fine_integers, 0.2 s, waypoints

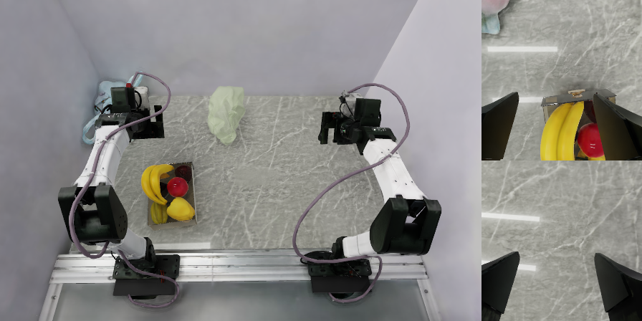R 384 -307 201, 73 10 -68, 9 -99 -5, 87. L 396 319 199, 66 -3 -75, 2 -100 5, 87. Camera -176 36 950, 52 -3 -85, -2 -100 2
38368,-30723,20091,-28045,-1007,-12161,8660,39633,31880,19859,29010,501,10910,8660

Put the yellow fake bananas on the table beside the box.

38368,-30723,20091,-28045,-1007,-12161,8660,38299,31787,19845,29196,782,10656,8660
